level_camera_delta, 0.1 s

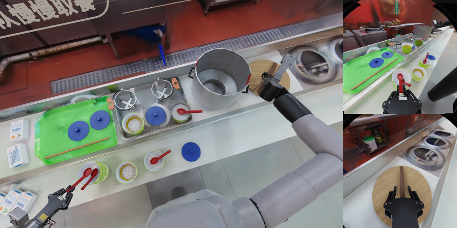R 554 777 507, 46 59 67, 82 0 -57, 40. L -432 759 -68, 39 51 77, 89 -1 -45, 12. Camera 845, 0 94 34, 100 0 0

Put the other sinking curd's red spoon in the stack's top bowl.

R500500500500500500501 L502506507494500504488
